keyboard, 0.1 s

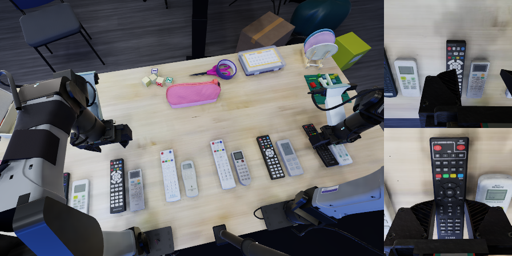R 481 637 222, -2 100 -3, 98 2 20, 44. L -252 531 182, 0 100 -1, 98 0 19, 74. Camera 661, 0 91 41, 100 0 0

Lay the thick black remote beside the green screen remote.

R> x44
